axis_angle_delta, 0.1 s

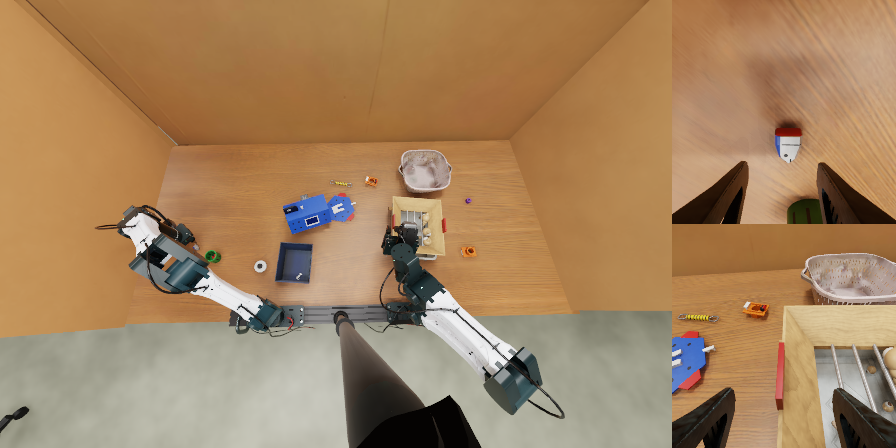R 270 -181 154, 91 -7 -40, -9 -100 -2, 61. L 260 588 42, -2 -3 -100, 73 -68 1, 41. Camera 19 35 896, 35 -1 -94, -2 -100 0

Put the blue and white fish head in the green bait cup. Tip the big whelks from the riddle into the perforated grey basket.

right position: 0.1 0.0 -1.0; rotation: -0.44 0.90 -0.03 1.8; gripper: 6.2
left position: 0.0 0.0 0.0; gripper: 4.2
